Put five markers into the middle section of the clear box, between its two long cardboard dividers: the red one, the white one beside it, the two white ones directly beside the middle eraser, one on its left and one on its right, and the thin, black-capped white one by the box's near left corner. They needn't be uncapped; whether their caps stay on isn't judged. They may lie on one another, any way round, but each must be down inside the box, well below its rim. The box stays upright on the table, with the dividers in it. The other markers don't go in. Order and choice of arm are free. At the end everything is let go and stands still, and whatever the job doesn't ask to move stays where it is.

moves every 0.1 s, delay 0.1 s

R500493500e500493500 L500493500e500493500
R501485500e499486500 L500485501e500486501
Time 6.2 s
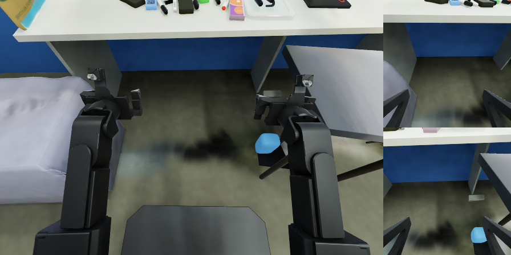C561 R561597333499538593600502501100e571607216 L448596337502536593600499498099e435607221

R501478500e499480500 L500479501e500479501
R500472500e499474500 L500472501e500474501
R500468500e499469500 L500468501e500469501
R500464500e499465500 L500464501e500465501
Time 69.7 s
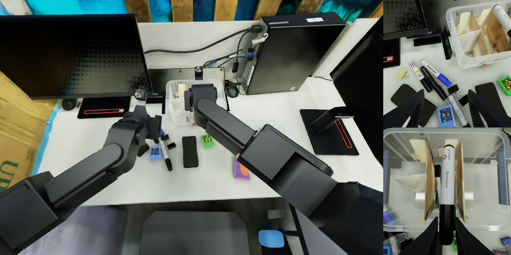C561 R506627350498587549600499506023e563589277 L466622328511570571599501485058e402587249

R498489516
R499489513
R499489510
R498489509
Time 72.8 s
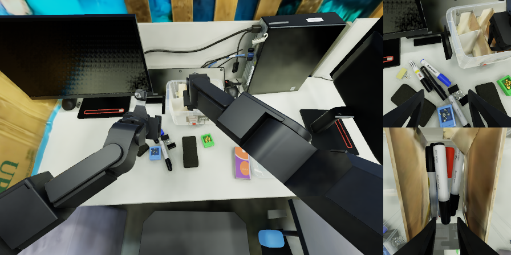C561 R505645355500599513600499505029e550577290 L466622328511570571599501485058e401587249

R501498501
R501494501504500500500
R501489502508500500500
R498481501514499502500
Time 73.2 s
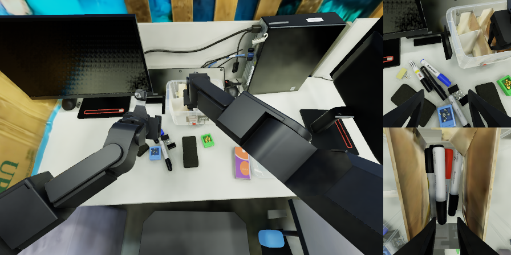C561 R504641357500599517600500504029e551578289 L466622328511570571599501485058e401587249

R502480497517499501500
R505476489518499501500
R503467486520498502500
R510470482517497503500e537515480
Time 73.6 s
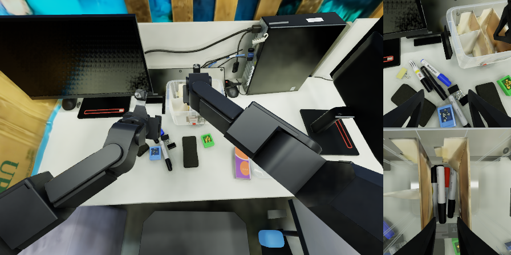C561 R505631357500591542600499503029e559583284 L466622328511570571599501485058e401587249

R521481476512496502500e543513478
R532490476510497500500
R535497474508498501532
R533499474506497501532
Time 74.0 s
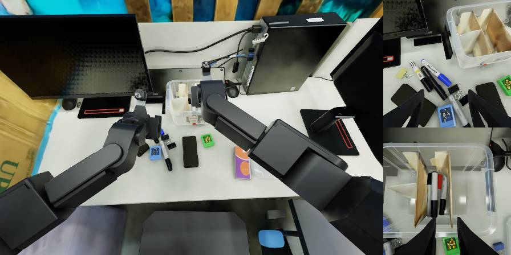C561 R515624350497583555600500506040e573587276 L466622328511570571599501485058e401587249

R534498475506497501520
R526498482504498500500
R527498481504499501500
R529495481506499501500
